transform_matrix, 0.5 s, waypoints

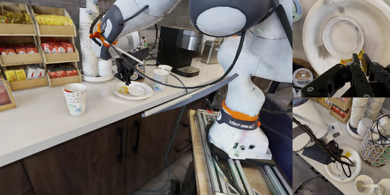R 472 -200 72, -13 -31 -94, 43 84 -34, 13. Camera 267 536 397, 12 -88 -47, -98 -18 9
matrix: -0.891 0.435 -0.132 0.472 0.454 0.835 -0.310 -0.200 -0.024 -0.336 -0.941 0.072; gripper: 0.013

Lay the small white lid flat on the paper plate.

matrix: -0.878 0.452 -0.158 0.468 0.479 0.830 -0.287 -0.182 0.001 -0.327 -0.945 0.111; gripper: 0.060
